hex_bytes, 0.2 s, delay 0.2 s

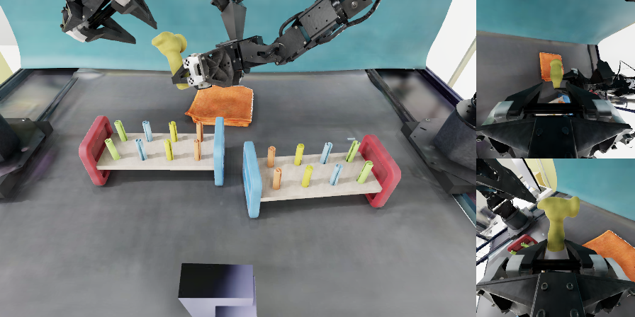R -103 274 509, -87 40 28, 44 38 82, 38. L -173 183 518, 56 67 49, 81 -55 -19, 53. Camera 398, 1 70 72, 100 -2 0

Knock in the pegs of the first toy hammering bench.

8077FE801800800800FFF8037F6800800800800374
